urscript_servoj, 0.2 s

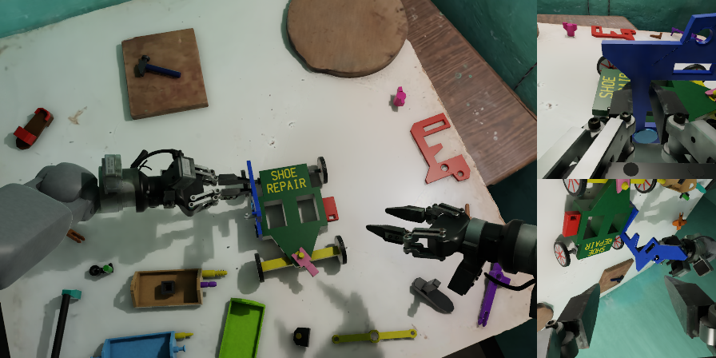R joints 33 17 -85 126 -70 18 3, 385 -19 199, 29 80 -52, -62 57 53, 60. L joints 151 31 -69 -78 -91 -39 56, 458 194 102, 20 -94 -26, -97 -24 11, 17. Camera 183 140 922, 33 2 -94, 6 -100 0
servoj([0.5717, 0.3033, -1.4749, 2.2031, -1.2262, 0.3194, 0.0493]) # right
rq_move(82) # right
servoj([2.6289, 0.5470, -1.2053, -1.3538, -1.5912, -0.6804, 0.9832]) # left
rq_move(207) # left

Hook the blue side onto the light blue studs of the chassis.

rq_move(81) # right
servoj([2.6083, 0.5093, -1.1941, -1.4159, -1.4694, -0.7522, 0.8734]) # left
rq_move(255) # left
